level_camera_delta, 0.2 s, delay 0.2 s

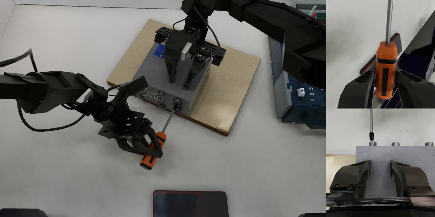R 21 550 353, -24 87 -42, -89 -3 45, 30. L -46 576 185, 64 68 -35, 61 -73 -30, 24. Camera 677, -3 89 45, 100 4 0

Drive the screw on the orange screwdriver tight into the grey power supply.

R500515493497499498501 L496498503499501500476
